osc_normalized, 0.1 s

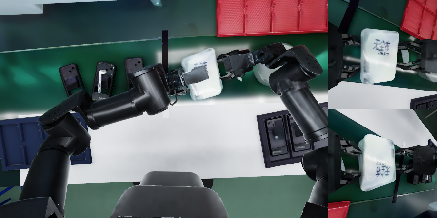R 362 -196 23, -15 53 -83, 96 26 0, 61. L 314 -47 30, 11 -34 -93, -95 -30 0, 62. Camera 276 -8 861, -9 5 -99, 0 -100 -5

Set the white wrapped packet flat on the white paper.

[0.000, 0.008, 0.018, -0.005, 0.000, -0.002, -0.12, -0.002, -0.003, 0.017, 0.000, 0.000, 0.000, -0.15]
